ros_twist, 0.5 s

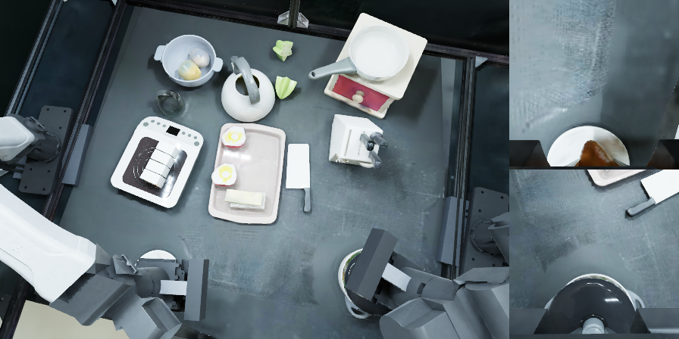R -128 -255 106, 10 36 -93, 95 -30 -2, 23. L -215 157 34, 1 -21 -98, -99 -17 3, 34. Camera -114 -29 712, 23 6 -97, 20 -98 -1

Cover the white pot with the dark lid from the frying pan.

right_twist: {linear: {x: 0.000, y: 0.000, z: -0.007}, angular: {x: 0.00, y: 0.00, z: 0.00}}
right_gripper: {position: 0.018}
left_twist: {linear: {x: 0.001, y: 0.002, z: 0.000}, angular: {x: -0.01, y: 0.00, z: 0.00}}
left_gripper: {position: 0.062}
